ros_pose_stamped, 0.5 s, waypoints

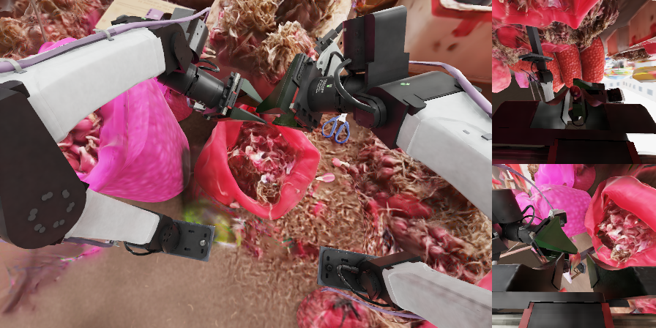R 277 26 471, 27 76 -59, 0 -61 -79, 48. L 274 44 464, -5 -77 -64, 97 -20 17, 24. Camera 59 4 871, 26 13 -96, 17 -98 -8
right_pose: {position: {x: 0.2772, y: 0.0256, z: 0.4710}, orientation: {x: -0.888, y: 0.061, z: -0.121, w: 0.439}}
right_gripper: {position: 0.0475}
left_pose: {position: {x: 0.2740, y: 0.0444, z: 0.4640}, orientation: {x: 0.724, y: 0.543, z: -0.276, w: 0.322}}
left_gripper: {position: 0.0243}

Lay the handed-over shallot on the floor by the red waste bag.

right_pose: {position: {x: 0.2766, y: 0.0259, z: 0.4713}, orientation: {x: -0.890, y: 0.062, z: -0.115, w: 0.438}}
right_gripper: {position: 0.0000}
left_pose: {position: {x: 0.2740, y: 0.0444, z: 0.4640}, orientation: {x: 0.722, y: 0.545, z: -0.277, w: 0.324}}
left_gripper: {position: 0.0138}
